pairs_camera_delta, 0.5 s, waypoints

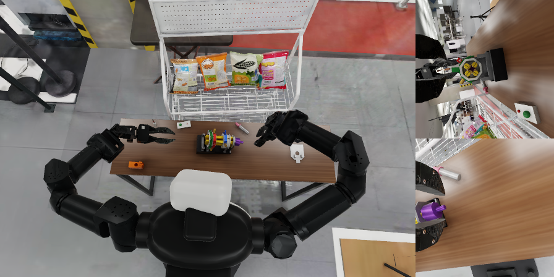R 242 6 1249, -29 32 90, -32 85 -41, 40. L -170 -9 1218, 93 9 35, 3 -99 16, 23. Camera 1327, -1 -35 -94

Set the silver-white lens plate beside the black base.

R: position x=+109 y=+36 z=-6 rotation rx=-5.3 ry=+18.1 rz=+28.8 grip=-1 | L: position x=-2 y=+1 z=+0 rotation rx=-0.1 ry=+0.0 rz=-0.1 grip=+1
